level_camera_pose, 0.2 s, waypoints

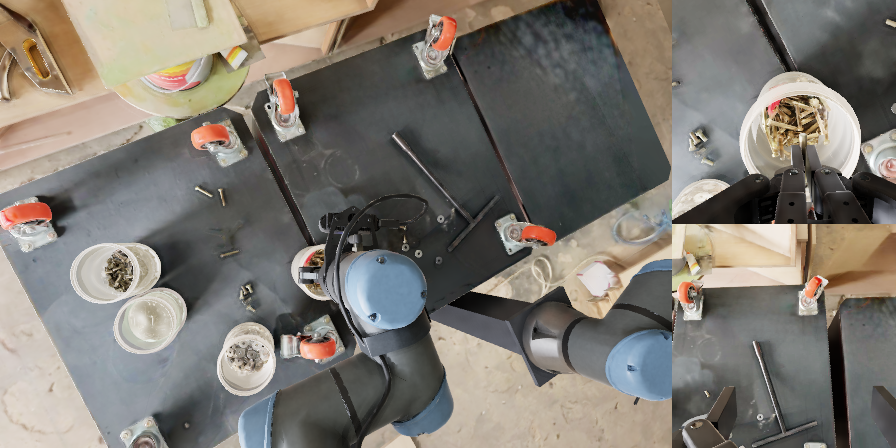R 533 268 168, -24 86 44, 90 3 44, 88. L 131 648 -42, 0 100 -1, 100 0 -2, 5. Camera 829, 22 97 7, 98 -22 0
R633567292476586544590503544088 L533662240500600499600500498005

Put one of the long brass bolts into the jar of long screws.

L533663240500600499600500499000
